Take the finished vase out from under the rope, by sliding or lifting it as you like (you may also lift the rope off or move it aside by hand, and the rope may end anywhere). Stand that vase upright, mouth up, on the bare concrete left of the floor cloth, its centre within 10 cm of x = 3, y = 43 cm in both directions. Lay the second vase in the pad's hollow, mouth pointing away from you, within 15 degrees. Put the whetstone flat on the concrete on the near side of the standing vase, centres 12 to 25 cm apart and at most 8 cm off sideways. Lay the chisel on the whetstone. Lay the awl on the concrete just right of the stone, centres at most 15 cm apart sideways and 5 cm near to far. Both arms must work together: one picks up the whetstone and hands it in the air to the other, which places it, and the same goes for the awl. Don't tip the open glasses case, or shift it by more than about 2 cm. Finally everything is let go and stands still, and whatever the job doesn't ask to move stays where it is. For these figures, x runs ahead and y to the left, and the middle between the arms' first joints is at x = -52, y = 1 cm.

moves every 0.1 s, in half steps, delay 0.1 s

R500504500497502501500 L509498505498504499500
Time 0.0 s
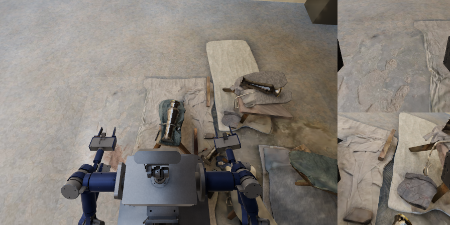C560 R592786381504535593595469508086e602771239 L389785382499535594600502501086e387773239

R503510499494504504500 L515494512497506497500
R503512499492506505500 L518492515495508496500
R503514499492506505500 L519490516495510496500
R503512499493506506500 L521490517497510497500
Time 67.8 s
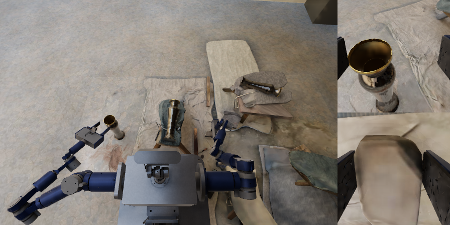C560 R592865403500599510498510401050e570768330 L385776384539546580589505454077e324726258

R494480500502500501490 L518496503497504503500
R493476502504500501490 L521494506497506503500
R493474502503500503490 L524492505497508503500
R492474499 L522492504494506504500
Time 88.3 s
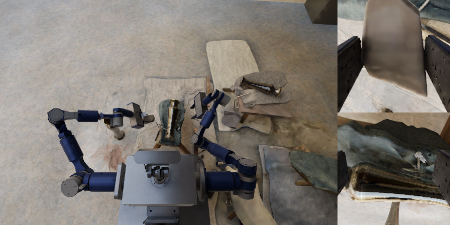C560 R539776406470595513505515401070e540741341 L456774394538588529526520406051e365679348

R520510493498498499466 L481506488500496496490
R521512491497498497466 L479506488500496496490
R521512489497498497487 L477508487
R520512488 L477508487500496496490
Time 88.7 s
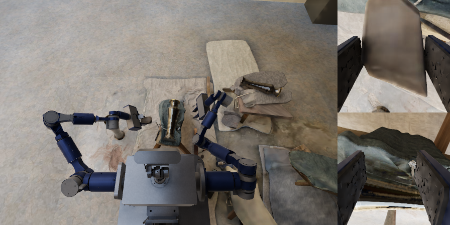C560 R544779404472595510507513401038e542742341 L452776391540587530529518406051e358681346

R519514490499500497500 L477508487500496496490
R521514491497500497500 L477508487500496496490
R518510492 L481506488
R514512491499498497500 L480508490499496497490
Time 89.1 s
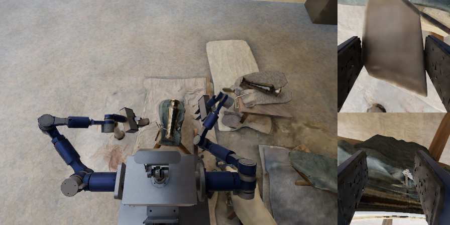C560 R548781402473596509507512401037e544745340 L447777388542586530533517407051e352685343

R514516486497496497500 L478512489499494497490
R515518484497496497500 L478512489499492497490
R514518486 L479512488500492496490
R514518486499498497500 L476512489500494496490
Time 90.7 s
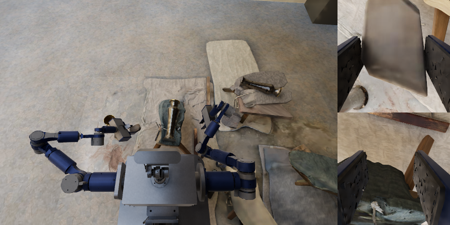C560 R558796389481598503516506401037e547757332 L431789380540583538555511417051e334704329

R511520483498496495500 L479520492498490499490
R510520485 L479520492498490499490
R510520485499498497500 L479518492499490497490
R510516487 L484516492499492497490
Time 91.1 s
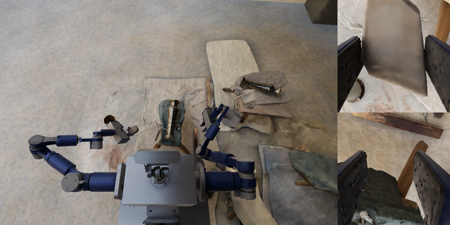C560 R560801385484599502518504402037e548760329 L427793378538583540561509422051e332709325

R510516487499496497500 L484516492500492500490
R510518485 L481518493498490499490
R511520483497498497500 L480520490499490497490
R511520483497496497500 L480520490499490497490e489526474
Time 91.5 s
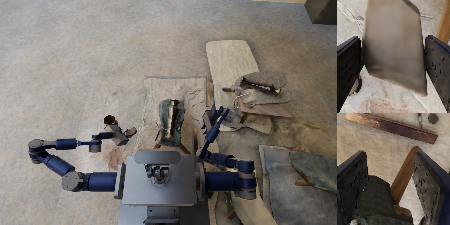C560 R562804382485599500520503402037e549763326 L423796377536583542567508426051e330713320

R511520483499496497500 L480520490499490497490
R510520485500498496500 L480520490499490497490
R510516487 L482518491498492499490
R510516487499496497500 L484516492498492499490
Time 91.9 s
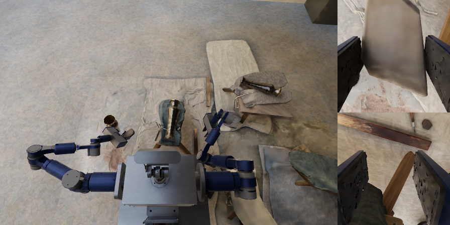C560 R564808379488599499522502402037e550766323 L419800374535583544572506431051e327717315

R510520487 L481518493498490499490
R510522487499496497500 L479520492499490497490
R510522487 L480520490499490497490
R509520488499496497500 L480518490498490499490
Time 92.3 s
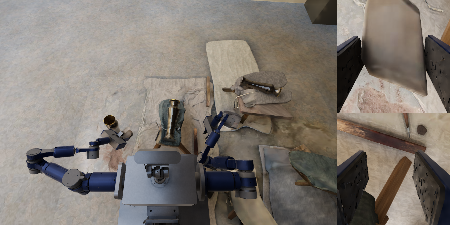C560 R566813376490599498525501403037e550768320 L415804373533583546577505437051e326719311

R509520488 L480518490498490499490
R509518488499498497500 L483516493499492497490
R507520492497496497500 L484518492499492497490
R507522494 L482518491498490499490
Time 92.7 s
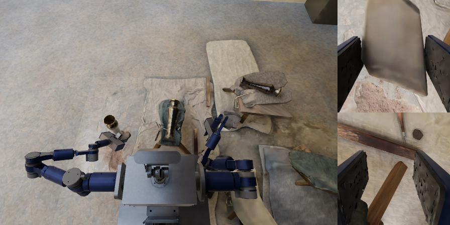C560 R568817374492600497527499404037e551770317 L412808371531583547581503442051e325721307

R507524494498496499500 L480520490498490499490
R507524494499494497500 L479520492499490497490
R507524494 L480518490499490497490
R507524494500496500500 L480518490498490499490
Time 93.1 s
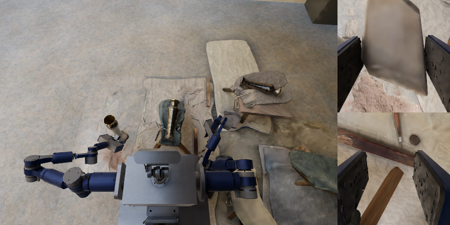C560 R570822373494600496530498405037e552772315 L407811370528583549586501449051e324722304

R506522496500496500500 L484518492498492499490
R505522498499496497500 L483516493499492497490
R505524498499494497500 L481518493499490497490
R505526498 L480518490498490499490
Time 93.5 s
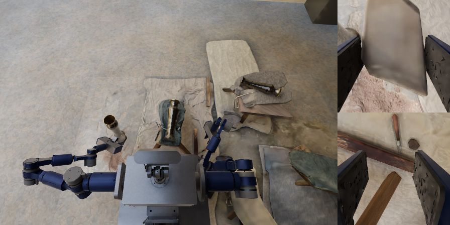C560 R571827372495600496533498406037e553773313 L404815368526583550589499455051e323723300

R504528500500496500500 L480518490498490499490
R504528500498494499500 L479520492499490497490
R504526500498494499500 L480520490499490497490
R504522500 L484516492500492500490
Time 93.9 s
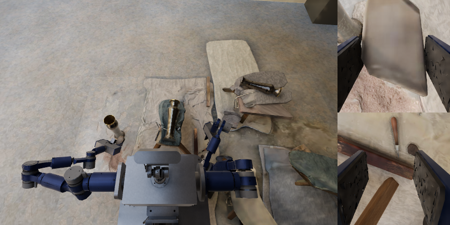C560 R572833372496600495537497407037e554774311 L399819366523583551593498462051e323724298

R504522500501496498500 L484516492500494500490
R506526500501494498500 L483520493499492497490
R504528500498494499500 L483522493499490497490
R503516499e516506498 L491512496e500506494
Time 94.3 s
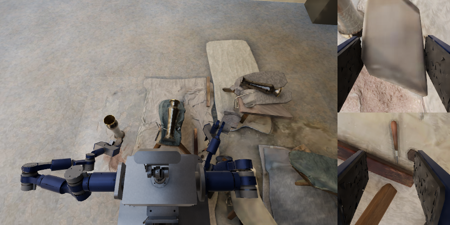C560 R573838372497600494540496408037e556775310 L396823365521583552595496469051e323725295

R504514500 L491512495500496500490
R506524500501496498500 L484520492500494500490
R504528500501494498500 L482522491500492500490
R503520499 L487516495498494499490
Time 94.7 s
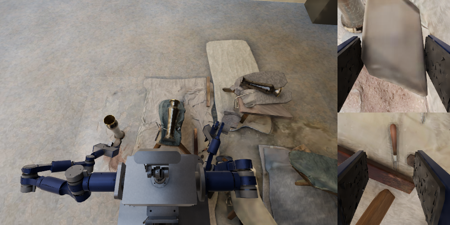C560 R574843372498600495543496410037e558776309 L392826364518583553596496473051e323726294

R503518499498496499500 L489518496500496500490
R503520499 L489522496502496501490
R504518500500496500500 L487526495500496500490
R504518501 L487526495500494500490
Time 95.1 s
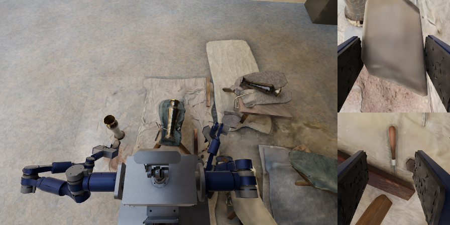C560 R574846372499600494545495411037e559777309 L390831363517583554597496477051e323728293

R504520501498496499500 L488524498
R504520500 L489524496502496501490
R504514500501498498500 L491518496
R503510499 L491520496500496500490
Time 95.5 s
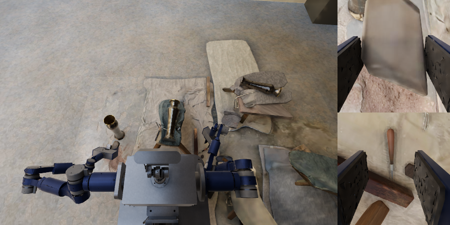C560 R575850373500600494547495412037e560777308 L387836362514582555598497480051e324730294

R500508500 L490524498
R500506500500498500500 L491528496501498503490
R503506499 L491526496503496503490
R502508501 L491526496
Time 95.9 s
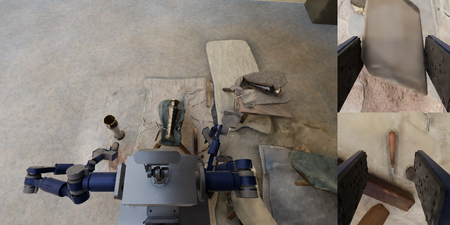C560 R575852372500600494548495412037e560778308 L386841362512582557598497483051e325732294

R502508501500498500500 L490526498502498501490
R500506500 L492522499
L493522497502498501490
L493524497502496501490
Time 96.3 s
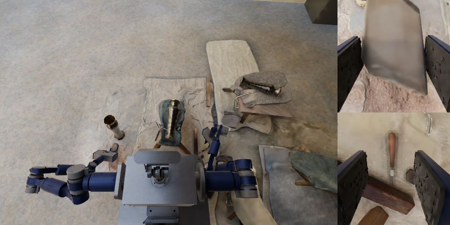C560 R575853373500600494548495413037e561778308 L384846361511581558599498484051e326735294

L493526497
L493526497502498501490
L490526498502496501490
L490526498502496501490
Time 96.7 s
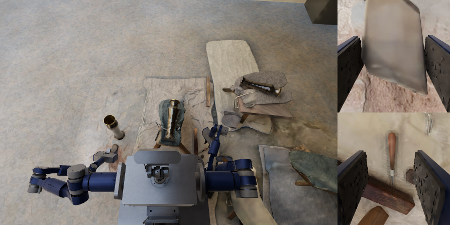C560 R575853372500600494548495413037e561778308 L382852361509580559599498487051e328738295

L493522497
L494524498501498503490
L494526500
L496526499
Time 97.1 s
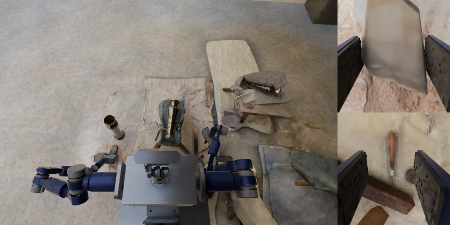C560 R575853372500600494548495413037e561778308 L380857361507580560599499489051e330742296

L496526499502498501490
L494526498
L497526497
L496522499500498500490
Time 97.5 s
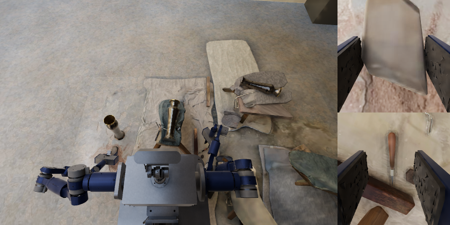C560 R575853372500600494548495413037e561778308 L379862361506579561599500490051e332745297

L496520499
L498520499
L498518499
L500516500
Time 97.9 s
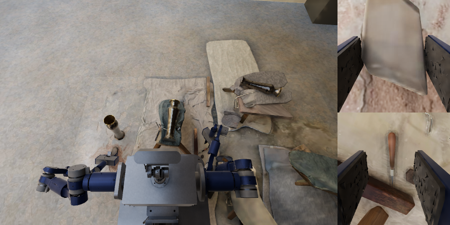C560 R575853372500600494548495413037e561778308 L378867360506579561600500491051e333747297

L500514500
L501512498
L500512500
L500510500
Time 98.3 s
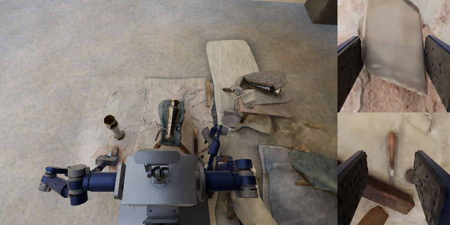C560 R575853372500600494548495413037e561778308 L378869360506579561600500491051e335749298

L500508500502498501490
L498508499
L500508500
L500506500
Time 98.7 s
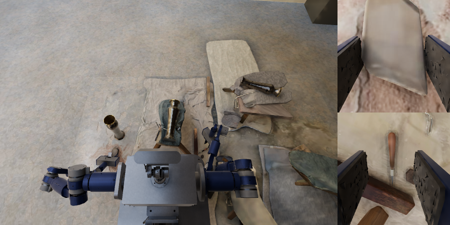C560 R575853372500600494548495413037e561778308 L378871360505579562600500492051e336751298

L500508500
L500508500
L500508500
L500508500
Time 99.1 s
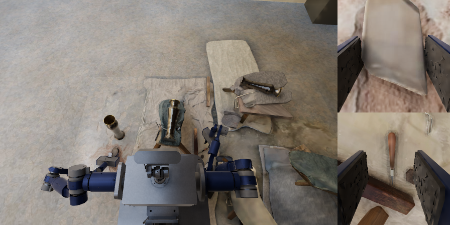C560 R575853372500600494548495413037e561778308 L378873360505579562600500492051e337752298

L500508500
L500508500
L501506498
L501504498
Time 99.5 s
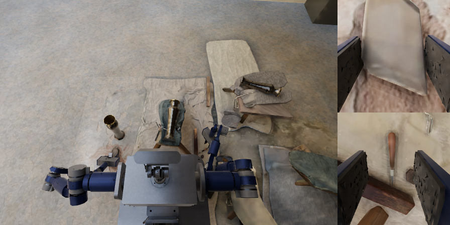C560 R575853372500600494548495413037e561778308 L378874361505578562600500492051e338753299

L500504500
hold
hold
hold
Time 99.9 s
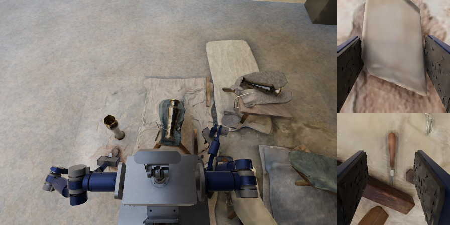C560 R575853372500600494548495413037e561778308 L378874361505578562600501491051e338753299

hold
L501500498500500500516
L500500500500500500516
L500500500500500500509
hold
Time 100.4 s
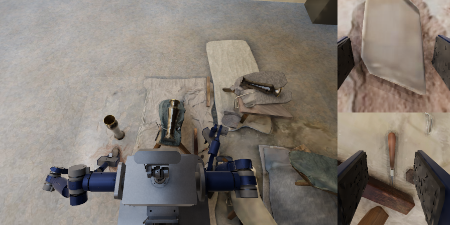C560 R575853372500600494548495413037e561778308 L378875361505578562600500491066e338753298

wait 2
L500488500
L500478500
L502456501
L504434501498500499500
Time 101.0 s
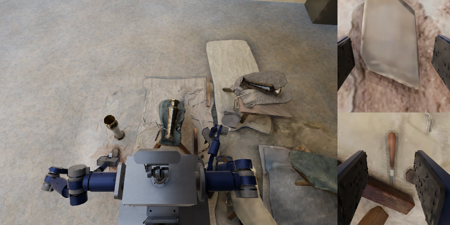C560 R575853372500600494548495413037e561778308 L379870360506579561600500491066e335749298

L517418500495500496460
L525408501493500495460
L533406502491500496477
L542406503489500496490
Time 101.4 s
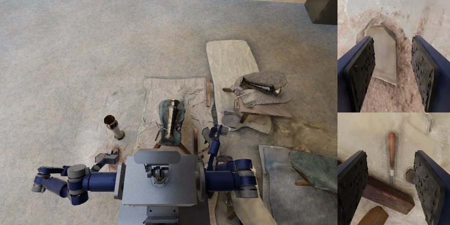C560 R575853372500600494548495413037e561778308 L385851360508582557599497490024e329740297

L545410505488500493500
L550410504488502493500
L558418510490504494500
L563424514491504495500
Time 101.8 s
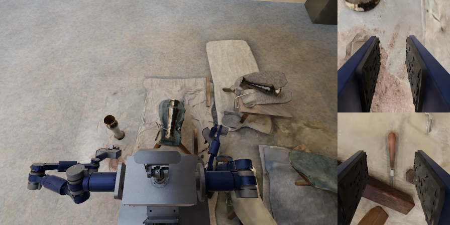C560 R575853372500600494548495413037e561778308 L396832362512586550599492489021e327732302

L570434523493508497500e518486569
L581440529494510498500e527484585
L584440537497512497500
L587444531497514497500
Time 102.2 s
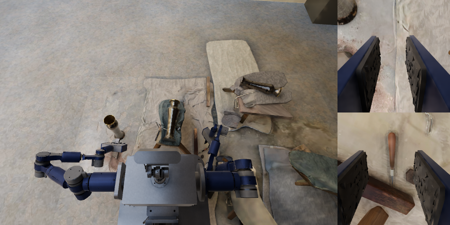C560 R575853372500600494548495413037e561778308 L412819366518588544598489482021e332729316

L587446531494512498500
L588444532494512498500
L576454525496512499500
L565462521496510499500
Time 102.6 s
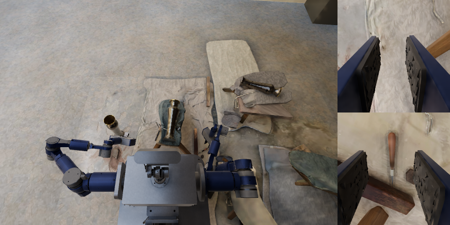C560 R575853372500600494548495413037e561778308 L430808372523589538596487474021e342724333

L559464519496508499500
L559470519496508499500
L563476520498508499500
L556480515498506499500e552464544
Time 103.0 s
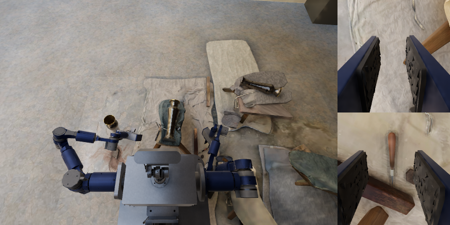C560 R575853372500600494548495413037e561778308 L442802376525590534594486469021e353718344

L557492513497504501500e563468544
L564498518499502504500
L555500513
L556506511499502504500
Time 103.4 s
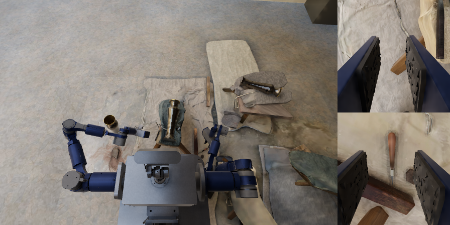C560 R575853372500600494548495413037e561778308 L455801379525591533594486468021e366713353

L556510511
L550508511499502504500
L531506503
L525506503
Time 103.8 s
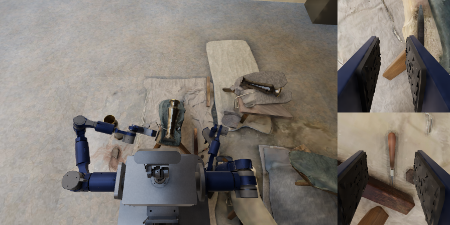C560 R575853372500600494548495413037e561778308 L464803382522592531594488467021e378712357

L526506506
L524504505499500502500
L521504502
L516502502
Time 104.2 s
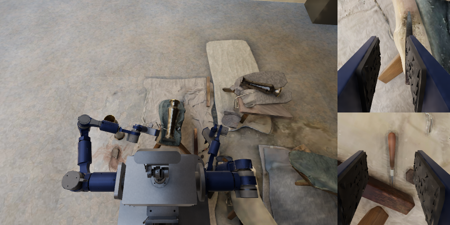C560 R575853372500600494548495413037e561778308 L469804383521593531594489467021e383712358

L512502502
L510502502497500501500
L508502501
L510502502
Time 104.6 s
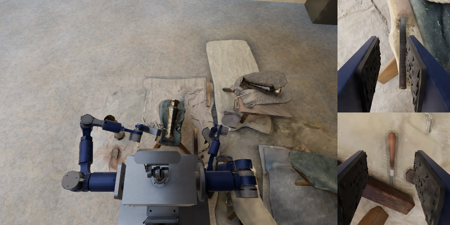C560 R575853372500600494548495413037e561778308 L471805383521593530594490468021e386712359

L510502502
L508502501
L504502500
hold
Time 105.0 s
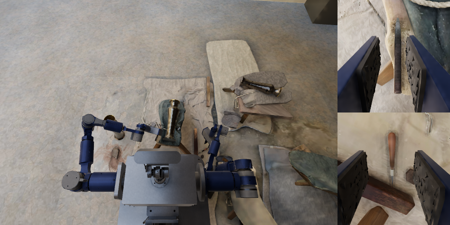C560 R575853372500600494548495413037e561778308 L473805384521593530594490468021e388712359

hold
hold
R503512499500500500491 L499504497495502502500
R503524499500500500491 L500508494490502505500
R501518498 L502504494492500503500
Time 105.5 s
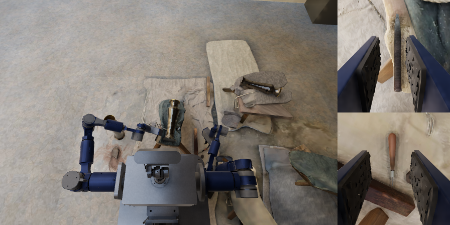C560 R575855373500600494549495413030e561778308 L472806383519595526594490467021e389712359

R501518498 L501504496492502503500
R500524500 L500508494490502505500
R501526498 L501510492488500504500
R501526498 L500508494488502504500
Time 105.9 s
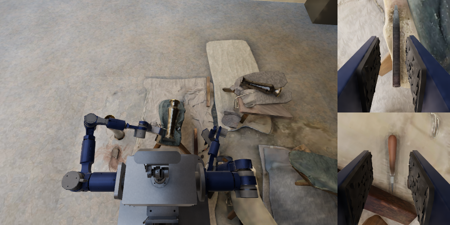C560 R575860372500600494549495413029e562778307 L473808382517597519594490467021e392711359

R501528498 L500508494488502504500
R501522498 L500506494490500503500
R501520498 L500508494492500503500
R500520500 L500510494492502503500
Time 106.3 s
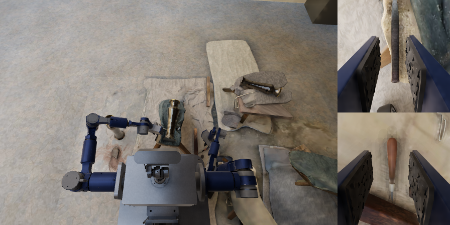C560 R576865372500600494549495413029e562778307 L473809381514598512594490467021e395711359

R500520500 L502510494492502503500
R501518498498498499500 L501510496492500503500
R501516498 L500508496493500502500
R502514501 L500506496493500502500
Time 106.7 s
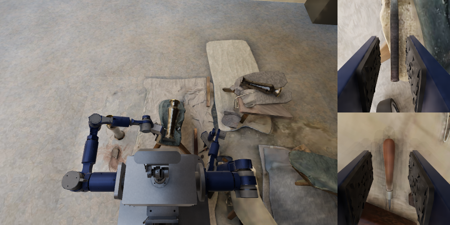C560 R575870371500600493550494413029e563778308 L473811380512599506594490467021e397712359

R502514501 L501506496
R500512500 L501506496495500502500
R500510500 L499506497
R500510500 L501508498
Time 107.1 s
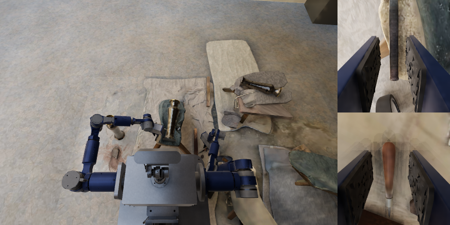C560 R576873371500600493550494414029e564778308 L473812380511599503594490467021e399713359

R500508500 L501508498497502501500
R500506500 L501508498
R500506500 L501510498
R501506498 L501510498
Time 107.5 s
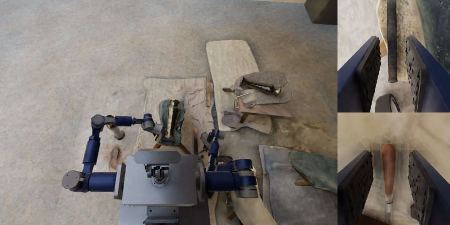C560 R576874371500600493550493414029e564778308 L473814379511599501594490467021e400714359

R501506498 L501508498497500501500
R500508500 L503508499
R500506500 L502508501
R500506500 L500508500
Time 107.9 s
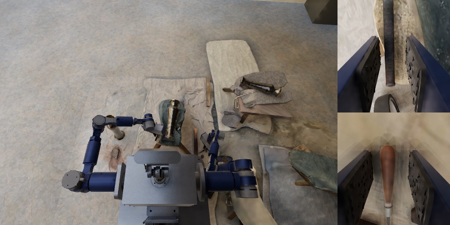C560 R576875371501600493550493414029e564778309 L474815379511599500594490467021e401716359

R500506500 L501508498
L501508498
R500502500 L500506500
hold
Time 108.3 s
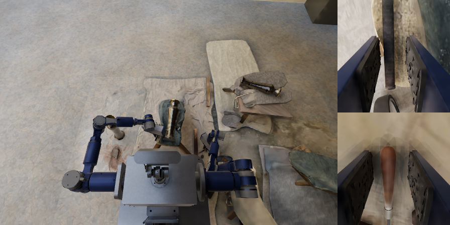C560 R576876371500600493550493414028e565778309 L474817379511599500594490467021e401716359

hold
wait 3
L500504500
L500504500
L500504500
